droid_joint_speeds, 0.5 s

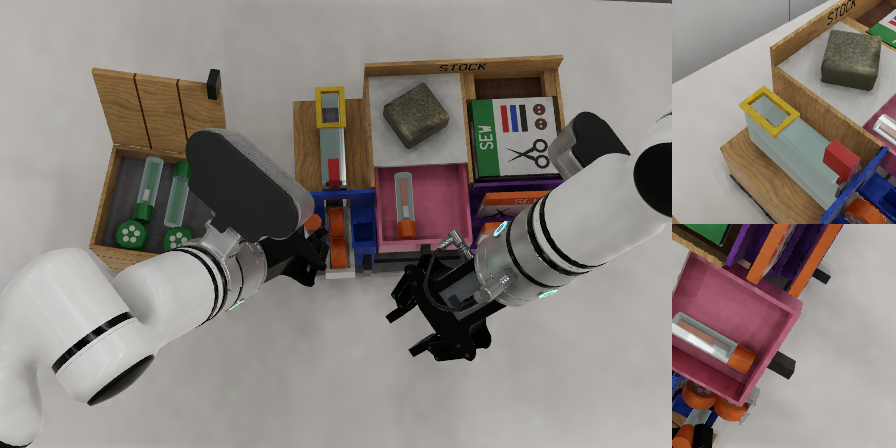R joints 53 92 -111 -80 85 90 99, 294 -50 160, -17 41 -90, -79 -60 -13, 27. L joints -29 -109 115 104 -29 -74 -11, 388 47 112, 45 -36 -82, -64 -77 0, 16. Camera 165 10 905, 28 1 -96, 5 -100 0

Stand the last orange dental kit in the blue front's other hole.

[0.12, -0.03, -0.15, -0.37, -0.30, -0.04, 0.03, 0.65, 0.00, 0.00, 0.00, 0.00, 0.00, 0.00, 0.00, 0.50]
